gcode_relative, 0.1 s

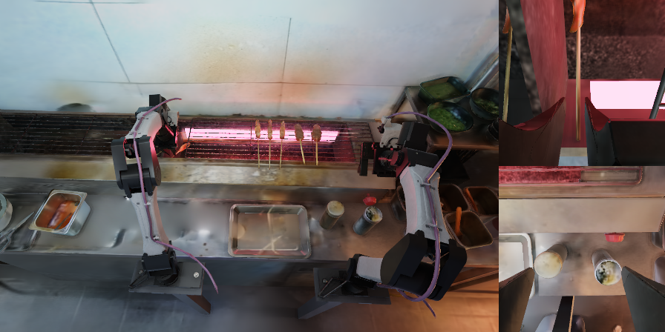R 311 -351 347, 63 1 -78, 1 -100 0, 87. L 452 364 211, 31 0 -95, 0 -100 1, 19. Camera -176 30 1063, 56 2 -83, 4 -100 0

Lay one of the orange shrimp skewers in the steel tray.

T1 G91 G1 X0.0 Y0.0 Z0.0 A0.0 B0.0 C0.0 S87.0
T2 G91 G1 X0.6 Y0.0 Z0.5 A0.0 B-0.3 C0.0 S19.6
